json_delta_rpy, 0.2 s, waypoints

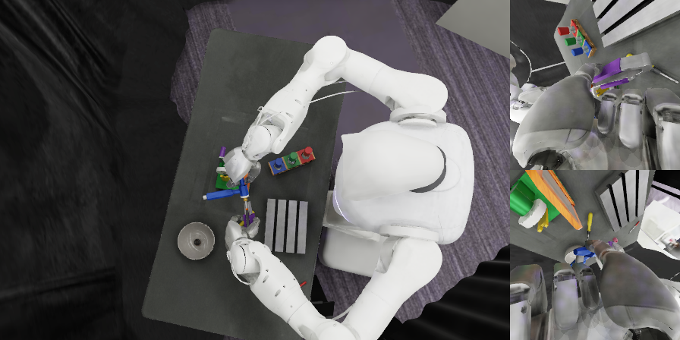R 465 44 208, -6 16 -98, -95 -31 1, 13, tips -47 -78 195, -46 -99 193, -28 -72 101, -7 -73 95, 13 -82 86. L 423 158 157, -39 -48 -79, 87 9 -48, 28, tips -47 72 195, -47 111 196, -26 75 101, -7 77 96, 12 80 85. Camera 393 244 1402, 3 -20 -98, -99 -14 0

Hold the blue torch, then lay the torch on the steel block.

{"right": {"position": {"x": 0.2, "y": 0.1, "z": 0.2}, "rotation": {"roll": 0.0, "pitch": 0.0, "yaw": -0.1}, "grip": 0.00, "thumb": {"thumb_x": 0.0, "thumb_y": 0.1, "thumb_z": 0.0}, "index": {"index_x": 0.1, "index_y": 0.3, "index_z": -0.2}, "middle": {"middle_x": 0.0, "middle_y": -0.1, "middle_z": -0.1}}, "left": {"position": {"x": -1.8, "y": 4.9, "z": -1.9}, "rotation": {"roll": 0.0, "pitch": 0.0, "yaw": -0.1}, "grip": 0.00, "index": {"index_x": 0.0, "index_y": -0.1, "index_z": 0.0}, "middle": {"middle_x": 0.0, "middle_y": -0.1, "middle_z": 0.1}}}
